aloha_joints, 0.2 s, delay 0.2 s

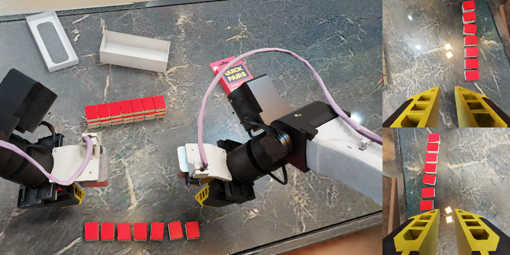R joints 25 84 49 -44 -31 -64, 206 -120 81, -7 53 -85, 100 6 -5, 20. L joints -33 87 50 -35 27 54, 217 81 82, -1 -53 -85, -100 2 0, 20. Camera 3 15 693, 45 -18 -87, -9 -98 16
[-0.572, 1.516, 0.878, -0.616, 0.474, 0.947, 0.21, 0.445, 1.468, 0.850, -0.766, -0.532, -1.122, 0.22]

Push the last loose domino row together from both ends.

[-0.647, 1.392, 0.767, -0.643, 0.403, 0.887, 0.15, 0.502, 1.254, 0.684, -0.747, -0.436, -0.999, 0.14]
